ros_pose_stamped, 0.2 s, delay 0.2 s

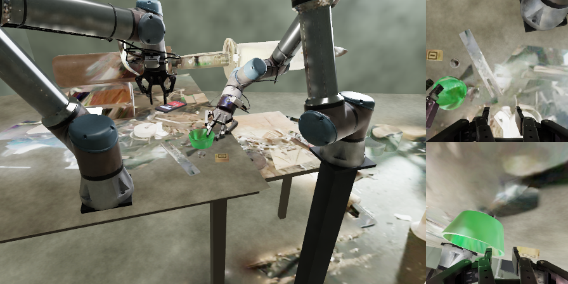R 191 24 351, -65 56 -52, -52 -82 -24, 34. L 252 211 486, -1 0 -100, 18 98 0, 42. Camera -734 266 876, 84 -22 -50, -25 -97 0
right_pose: {position: {x: 0.1907, y: 0.0243, z: 0.3505}, orientation: {x: -0.851, y: 0.184, z: 0.433, w: 0.234}}
right_gripper: {position: 0.0340}
left_pose: {position: {x: 0.2522, y: 0.2108, z: 0.4861}, orientation: {x: -0.089, y: -0.996, z: 0.000, w: 0.004}}
left_gripper: {position: 0.0420}

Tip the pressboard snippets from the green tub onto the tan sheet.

right_pose: {position: {x: 0.1922, y: 0.0252, z: 0.4208}, orientation: {x: -0.851, y: 0.183, z: 0.432, w: 0.235}}
right_gripper: {position: 0.0338}
left_gripper: {position: 0.0423}
